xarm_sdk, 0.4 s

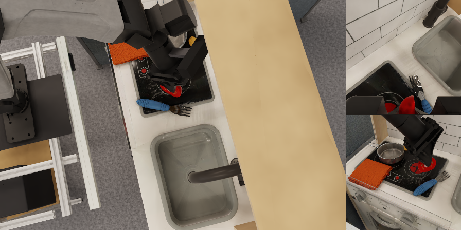R 397 -58 51, 35 -56 -75, -68 -71 21, 20. Camera 350 -251 793, 4 16 -99, 97 -23 0
arm.set_servo_cartesian([397.2, -58.2, 50.6, 164.7, -38.7, -34.2])
arm.set_gripper_position(227)

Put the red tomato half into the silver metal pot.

arm.set_servo_cartesian([403.6, -57.4, 64.4, 166.5, -40.5, -35.4])
arm.set_gripper_position(0)
